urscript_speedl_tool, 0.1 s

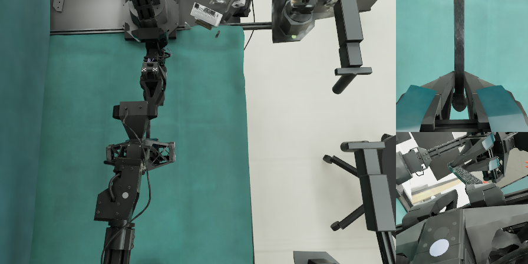R -130 775 244, 2 -33 -94, -1 -94 33, 14. L -132 739 127, -1 94 33, 100 0 4, 7. Camera 984, 0 98 22, 100 1 0

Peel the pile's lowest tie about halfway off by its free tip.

speedl(in_tool([-0.001, 0.003, 0.013, 0.00, 0.00, 0.00]), a=5) # right
rq_move(205) # right
speedl(in_tool([0.003, 0.000, -0.011, 0.00, 0.00, 0.00]), a=5) # left
rq_move(255) # left
